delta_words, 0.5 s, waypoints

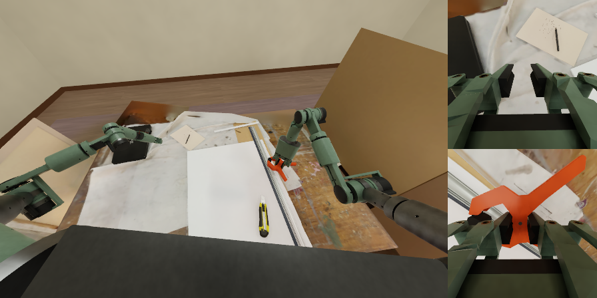R 291 718 489, 0 100 -1, 77 0 -64, 21. L -428 662 641, 10 82 57, 98 1 -18, 27. Base. Head 5 50. Camera 778, -2 76 65, 100 3 0

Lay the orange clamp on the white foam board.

R left 131 down 1 near 18 tipaway 0 close 21 L right 0 open 1 B500500500 E500499
